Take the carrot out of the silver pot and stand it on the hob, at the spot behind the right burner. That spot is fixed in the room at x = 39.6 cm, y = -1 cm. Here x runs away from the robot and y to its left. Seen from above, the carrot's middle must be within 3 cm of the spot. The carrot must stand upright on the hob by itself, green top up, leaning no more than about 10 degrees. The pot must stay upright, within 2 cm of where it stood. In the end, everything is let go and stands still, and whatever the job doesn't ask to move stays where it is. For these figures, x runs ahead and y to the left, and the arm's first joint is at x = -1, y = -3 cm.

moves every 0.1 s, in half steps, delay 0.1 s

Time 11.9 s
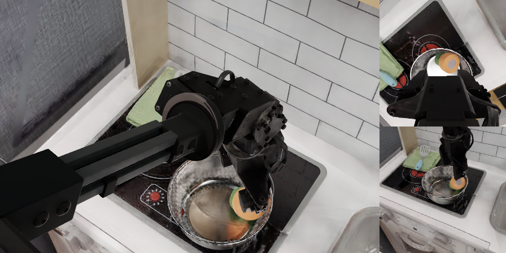C554 R515627324503599514469487594045

R502512486505524505500
R503512491505522503500
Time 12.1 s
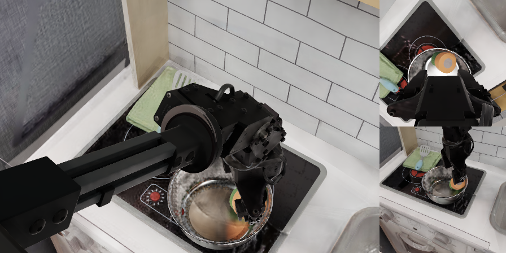C554 R515628322503599516479485597045

R503514495507526503500
R501516496507524503500
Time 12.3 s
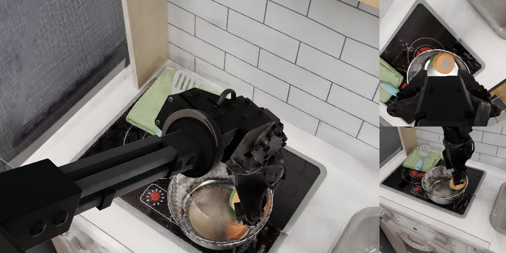C554 R515629322504599517487484598045

R501516496507528505500
R501518496505534505500
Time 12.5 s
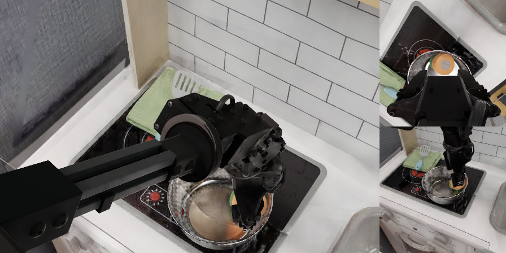C554 R515630322505598519495482598045

R501514496503524504500
R502508498502510502500
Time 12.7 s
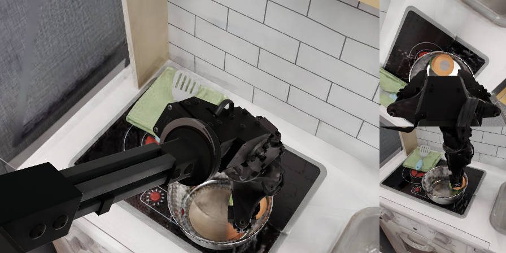C554 R515631322506598520506479598045

R501506496
R499506496
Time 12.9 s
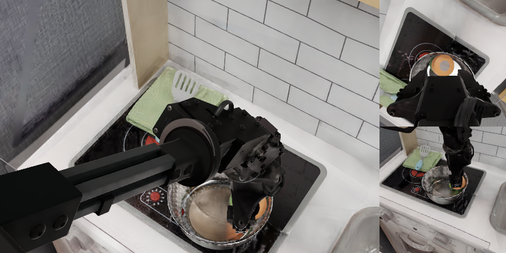C554 R516631322506598521507479598045

R499506496
R501506496
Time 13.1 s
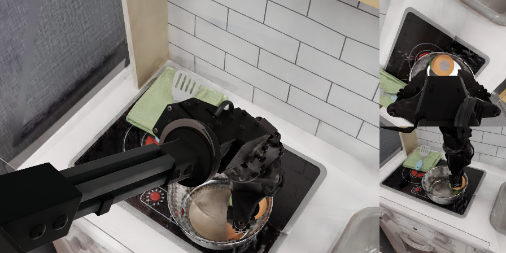C554 R515631322506598520507479598045

R500504498
hold
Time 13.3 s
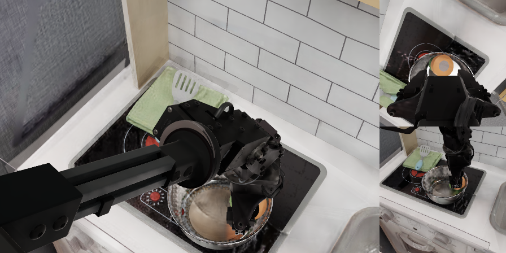C554 R515631322506598521508479597045

hold
hold
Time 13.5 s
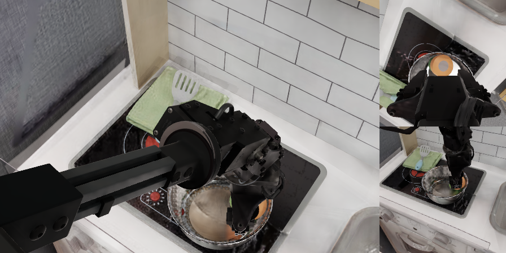C554 R515631322506598521508479597045

R500508500
R500514500
R500516498
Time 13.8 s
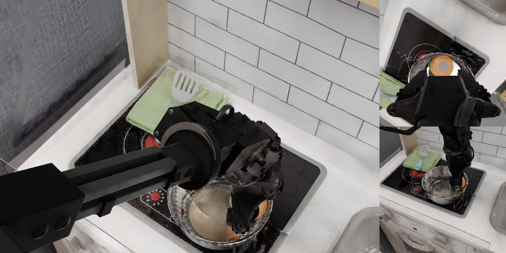C554 R516632322506598521509479597045

R500514500
R500514502
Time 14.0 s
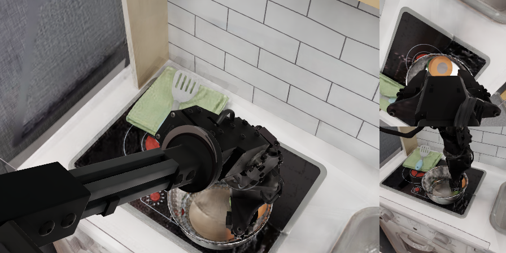C554 R516634322506598521509479597045

R500514502
R501514504
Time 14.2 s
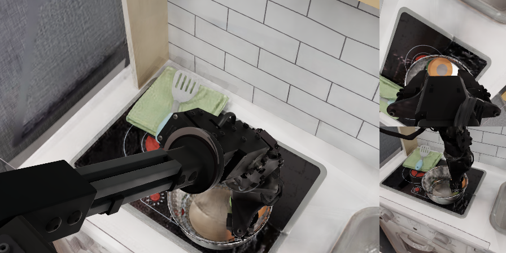C554 R516635322506598521510479597045

R499516504
R498512502
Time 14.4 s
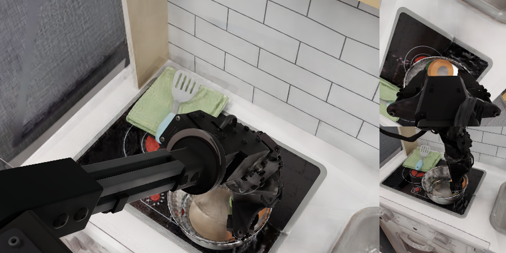C554 R516636322506598521510478597045

R498512502
R499514504
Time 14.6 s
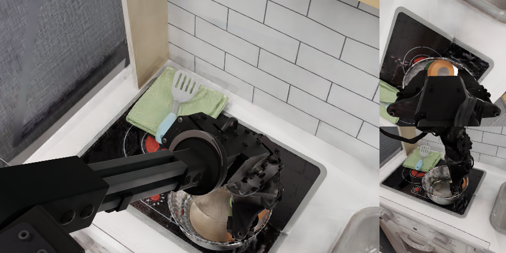C554 R516637322506598521511479597045

R499510504
R498502502
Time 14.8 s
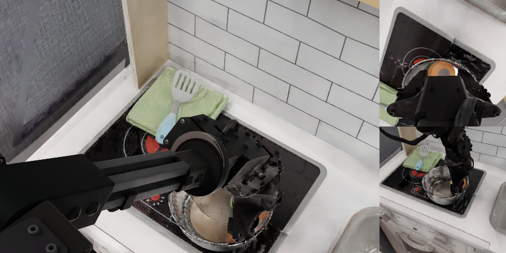C554 R516639323506598521511478597045

R496498503
R498498502
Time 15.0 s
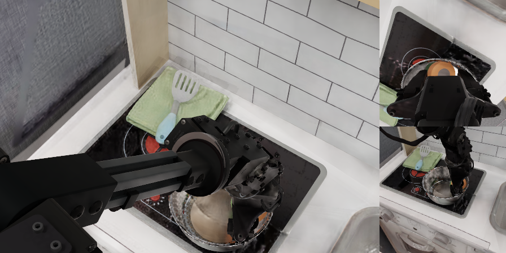C554 R516639323506598521511479597045

R498500502500496500460
R496500503500496500460
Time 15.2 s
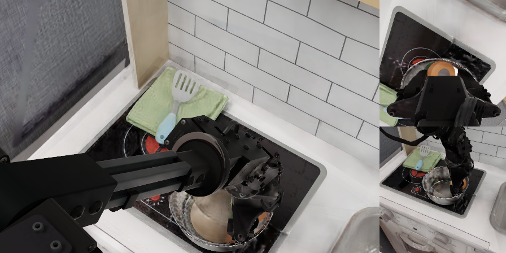C554 R516639323506598521510479597041

R498498502500498500463
R498500500500500500464
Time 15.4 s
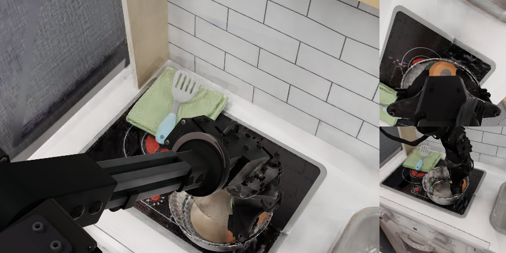C554 R516639323506598521510479597036

R500500500500500500464
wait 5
R498492498
R495482497
R495472497
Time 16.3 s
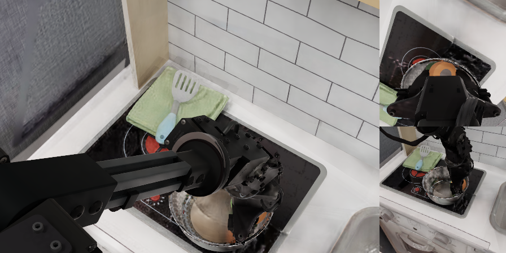C554 R516639322505598521510479597036

R493464495
R490450498
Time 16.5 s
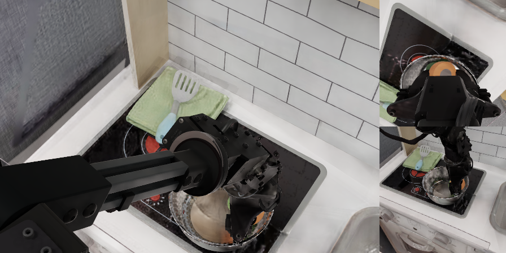C554 R515637322504598520510480597036

R488440498
R480440503
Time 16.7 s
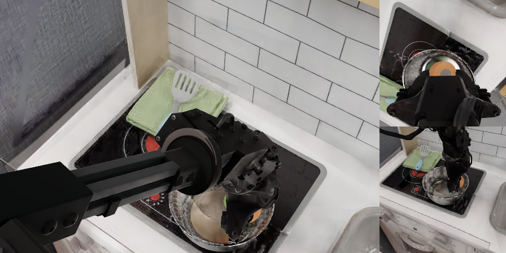C554 R514633321503598519511481597036

R475442508
R481460507
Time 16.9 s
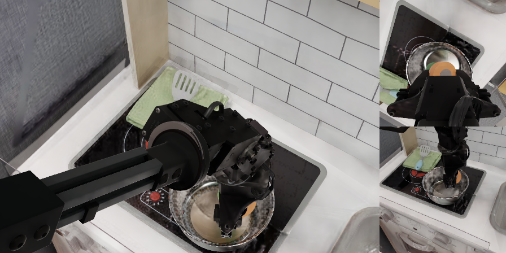C554 R511629320503598519512481597036

R493478507
R500490502
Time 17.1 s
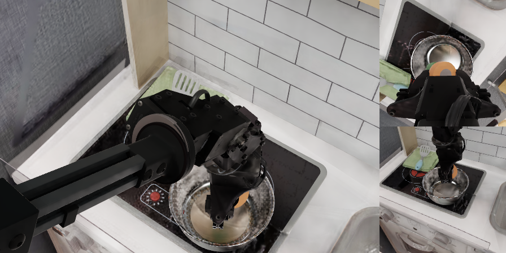C554 R510626321503598520511480597036

R502492502
R500492500
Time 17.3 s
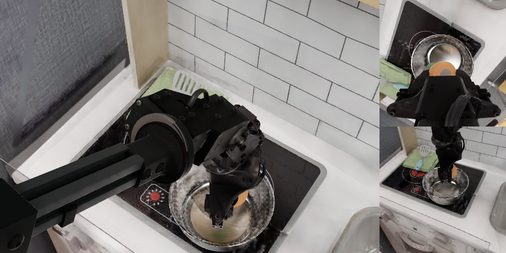C554 R510626321503598520511480597036

R500492500
R500494502
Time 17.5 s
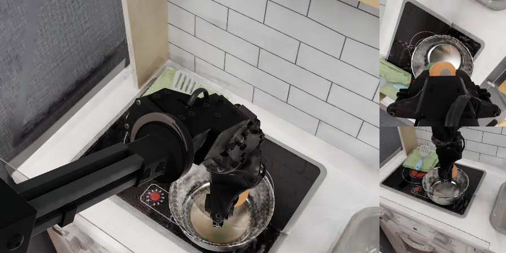C554 R510625321503598520511480597036

hold
hold
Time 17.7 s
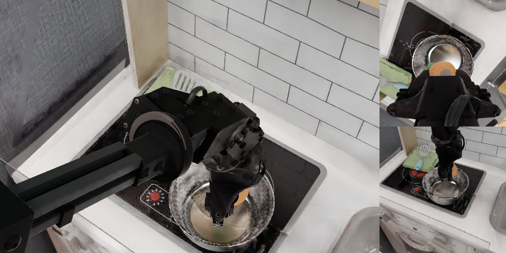C554 R510625321504598520510480597036

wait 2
R481498511496496517490
R463496520495492531490
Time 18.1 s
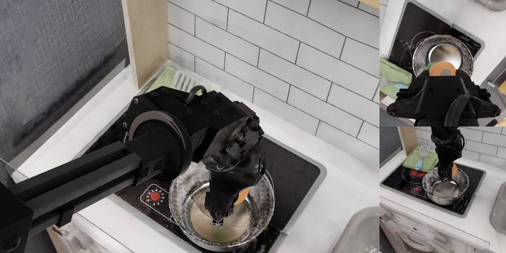C554 R509624321502598519510481598036

R447498536495490535490
R437502540493490535490
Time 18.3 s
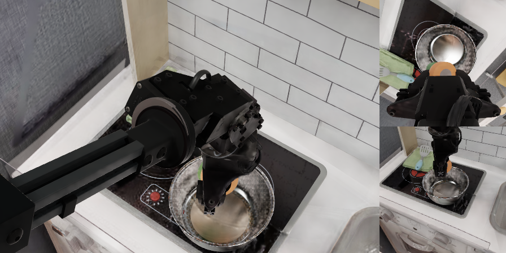C554 R505622324492598518510483598036

R454506531496492525490
R452508530495494523490
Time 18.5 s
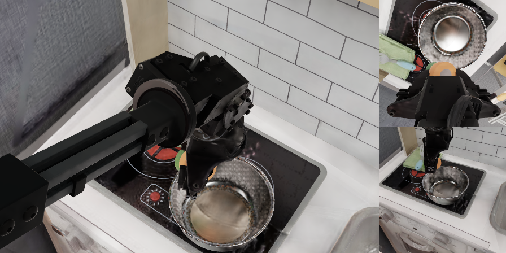C554 R500622327481597516508485599036

R441510535494494529490
R439512536494492527490
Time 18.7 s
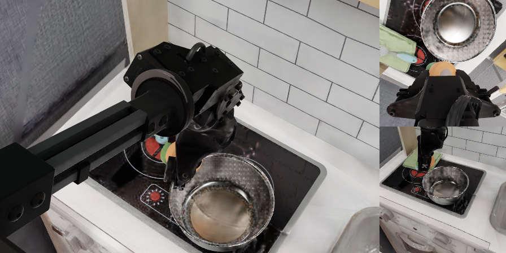C554 R495622330474595515507487599036

R441520535494492529490
R435526536492490538490
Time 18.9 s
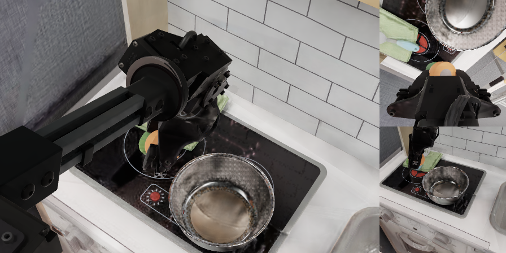C554 R490622333465593513506489599036

R442536533490488540490
R454542527492488540490
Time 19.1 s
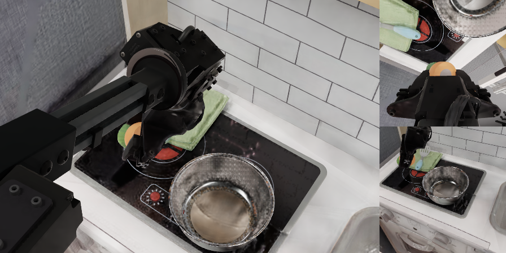C554 R484624337453588509504492600036

R466544517492492540490
R474544512490492540490
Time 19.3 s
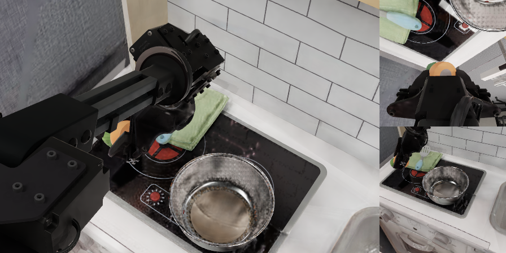C554 R480627339441581505501494600036

R483542507490492540490
R491538505492492538490
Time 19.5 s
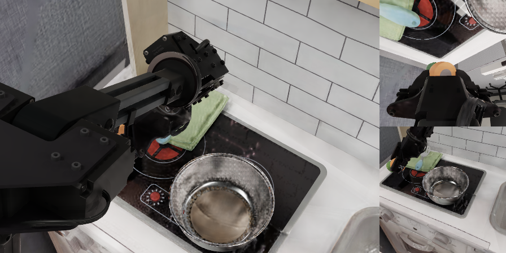C554 R477630340431572500497497600036

R496528503494496525490
R502526500496502511490
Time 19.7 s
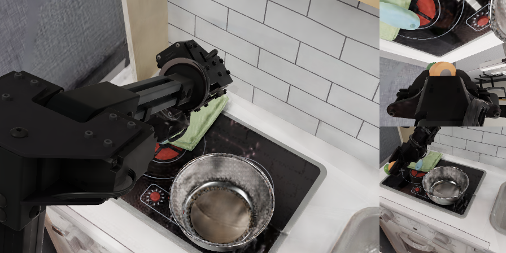C554 R475633341424565495493499600036

R502520502499504504490
R500518502
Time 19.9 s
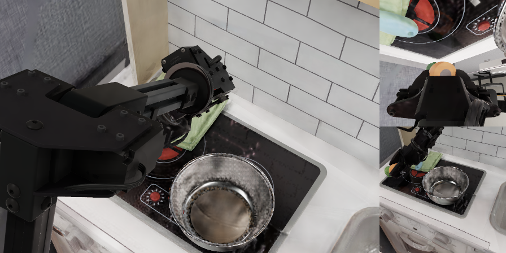C554 R475635340422563494493500600036

R500520502
R502522502
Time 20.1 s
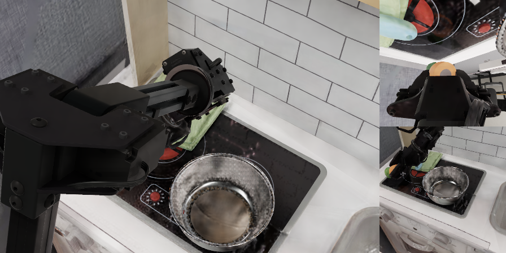C554 R475635340422562494493500600036

R502520502
R500518502
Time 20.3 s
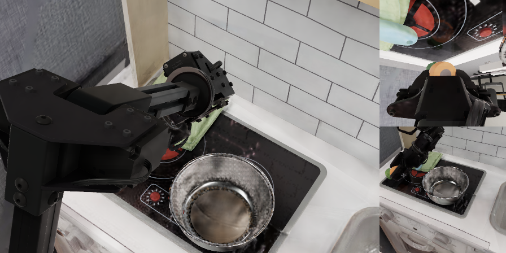C554 R475637341422562494492500600036

R500518502
R502516502
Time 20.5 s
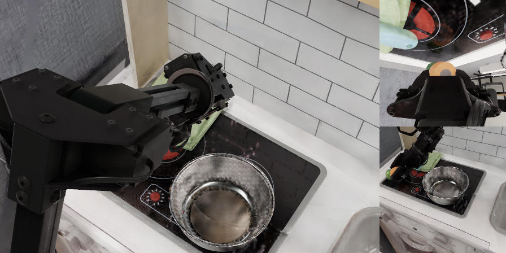C554 R475638341422562494493500600036

R502510500
R500510500
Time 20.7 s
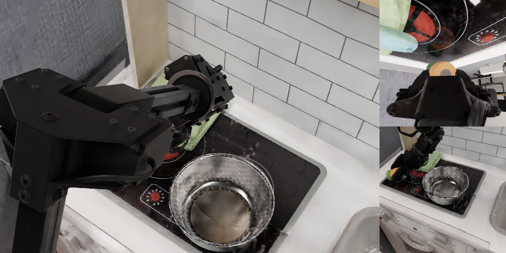C554 R475638341422562494493500600036

R502508502
R502508502
R502508502
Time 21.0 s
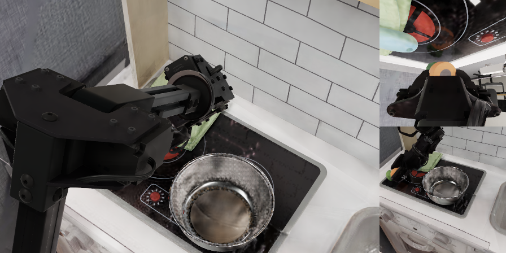C554 R475638341422562494493500600036

R500506502
hold
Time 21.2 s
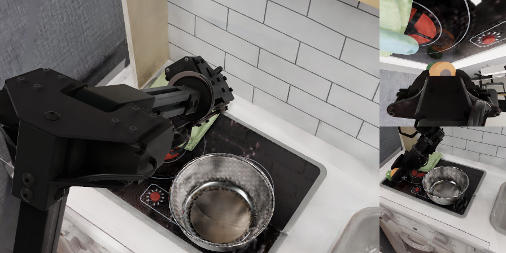C554 R475639341422562495493500600036

hold
hold
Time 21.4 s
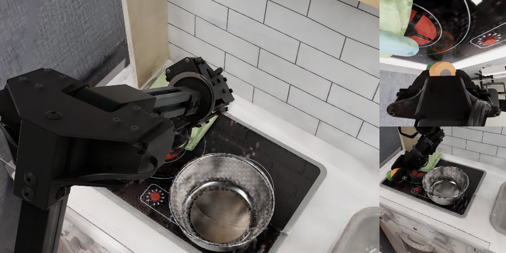C554 R475639341422562495494500600036

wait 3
R500502500
R500504500
R500506500
R500508500
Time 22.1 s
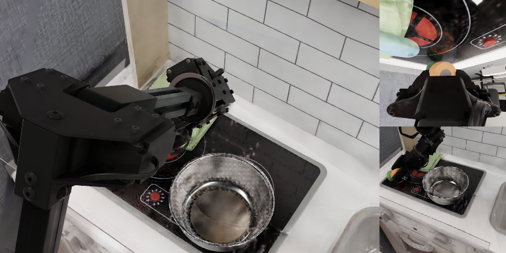C554 R475639341421562496494499600036

R502506500500500500516
R500500500500500500516
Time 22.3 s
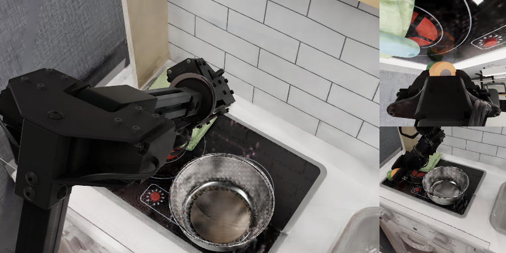C554 R475639341421562496494499600036

R500500500500500500514
hold
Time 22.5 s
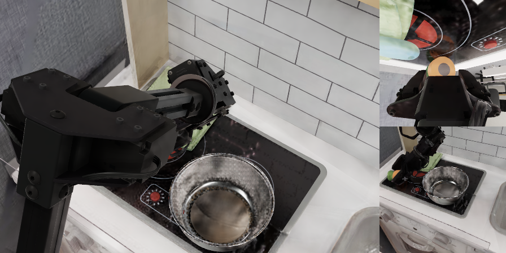C554 R475640341421561496494499600049

hold
hold
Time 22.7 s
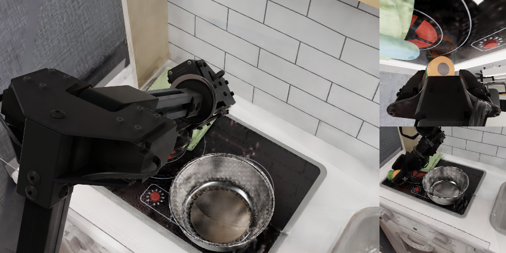C554 R475640341421561496494499600050

R500492500498504486500
R500488500496510472500
R498482500495510464500
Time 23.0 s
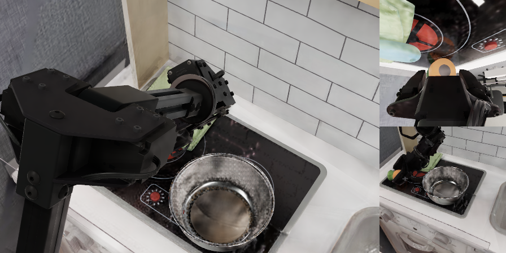C554 R476640342424565499499501600050

R496474501496508462500
R490476500499506464500
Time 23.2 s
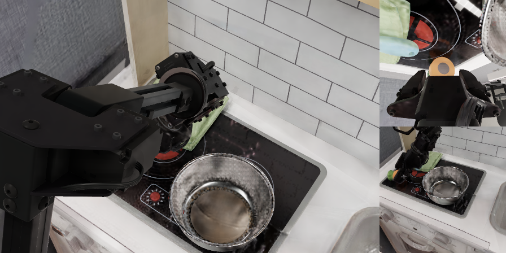C554 R477639342433574501505503600050

R488478500499506464500
R486478502497506464500
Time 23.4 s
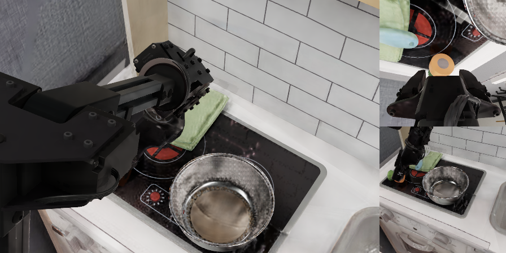C554 R477637342443582502509504599050

R482480503497506464500
R480484503497506464500
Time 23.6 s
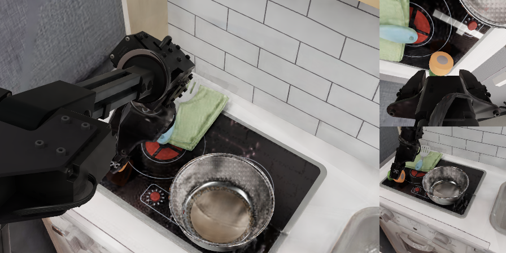C554 R476636342453588502514505599050

R478486501497506464500
R476490502497506464500
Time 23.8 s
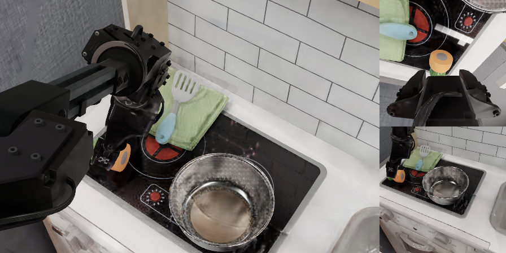C554 R475635343465594502520505598050

R474492504497504464500
R476498504495504466500
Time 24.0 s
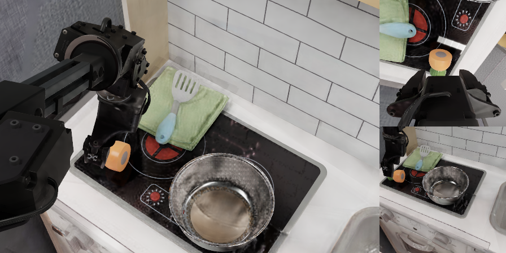C554 R474635343477597501525505597050

R478500503497504468500
R480500503499500478500
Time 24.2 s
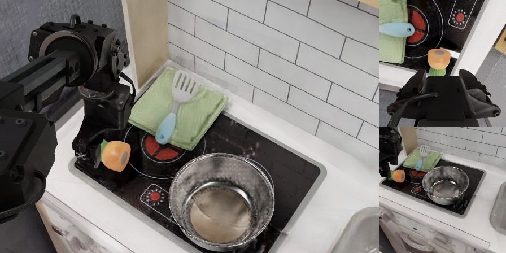C554 R473635343488599499529504596050

R482502503499500478500
R490506502498506472500
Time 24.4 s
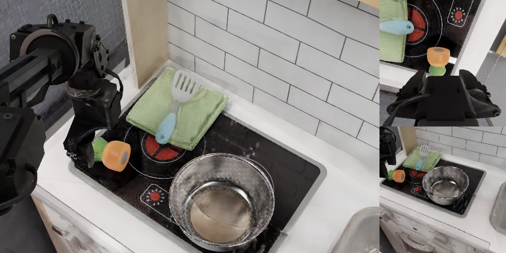C554 R472635343496600498531503595050

R486504504499502478500
R488500504498496490500
